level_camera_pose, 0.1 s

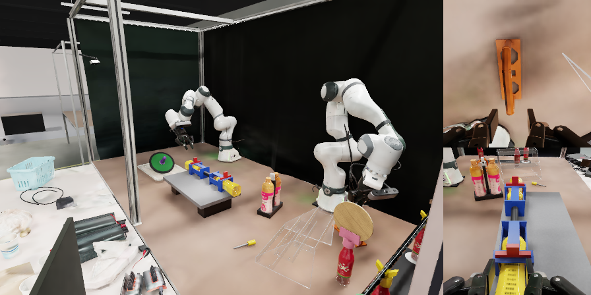R -224 484 1655, 49 61 -63, -79 0 -62, 41. L 615 573 1020, -11 94 32, -97 -3 -24, 41. Camera 755, 0 28 96, 100 0 0
R444621664549561437421500438041 L654643505489594532403497476041

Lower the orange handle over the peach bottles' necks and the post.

R444621664549561438421500438041 L657647505492594533403500476041
